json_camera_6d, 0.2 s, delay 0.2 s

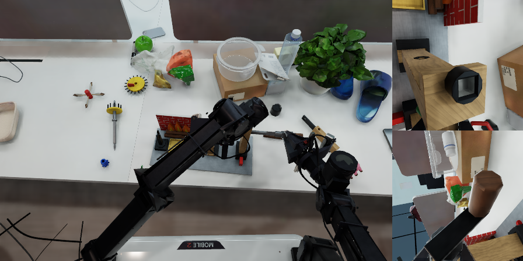R 273 19 764, -40 -66 64, 2 69 72, 22. L 78 -3 790, -8 2 100, 7 -100 2, 21. Camera 863, -4 -48 -88
{"right": {"position": [0.273, 0.019, 0.764], "rotation": [0.915, -0.302, 0.265, 0.019, 0.692, 0.722], "gripper": 0.022}, "left": {"position": [0.078, -0.003, 0.790], "rotation": [-0.994, -0.072, -0.081, 0.070, -0.997, 0.025], "gripper": 0.021}}

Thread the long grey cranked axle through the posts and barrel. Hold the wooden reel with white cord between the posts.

{"right": {"position": [0.262, 0.019, 0.766], "rotation": [0.918, -0.297, 0.264, 0.014, 0.687, 0.726], "gripper": 0.001}, "left": {"position": [0.078, -0.003, 0.790], "rotation": [-0.994, -0.071, -0.081, 0.070, -0.997, 0.024], "gripper": 0.019}}
